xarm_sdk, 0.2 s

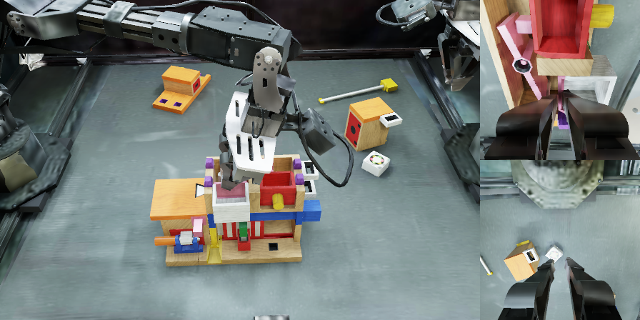R -3 -311 210, 0 0 -100, -100 1 0, 11. L -144 43 140, -1 26 -97, -100 -4 0, 3. Camera -562 8 586, 72 3 -70, 1 -100 -3
right.set_servo_cartesian([-2.9, -311.3, 210.2, -179.9, 0.2, -90.7])
right.set_gripper_position(149)
left.set_servo_cartesian([-143.9, 43.2, 139.9, -180.0, 15.1, -87.5])
left.set_gripper_position(38)

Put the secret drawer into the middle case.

right.set_servo_cartesian([-2.8, -311.4, 210.3, -179.9, 0.1, -90.7])
right.set_gripper_position(137)
left.set_servo_cartesian([-141.3, 42.6, 139.9, -179.8, 15.0, -87.3])
left.set_gripper_position(0)
